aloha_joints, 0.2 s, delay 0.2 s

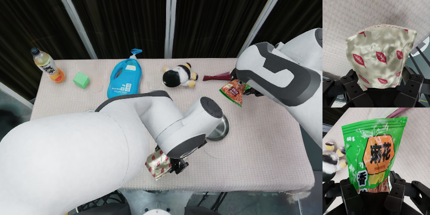R joints 23 4 -31 -134 24 142 -37, 538 -292 179, 16 20 -97, -55 -80 -25, 55. L joints -10 13 -36 -136 10 120 -43, 275 -23 86, -29 33 -90, -82 -57 6, 76. Camera 181 -10 849, 36 1 -93, 4 -100 1
[-0.169, 0.230, -0.623, -2.369, 0.173, 2.094, -0.743, 0.89, 0.409, 0.072, -0.545, -2.335, 0.423, 2.485, -0.637, 0.64]

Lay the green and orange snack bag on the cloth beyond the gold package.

[-0.215, 0.360, -0.605, -2.310, 0.233, 2.105, -0.838, 0.77, 0.408, 0.129, -0.547, -2.283, 0.441, 2.455, -0.671, 0.65]
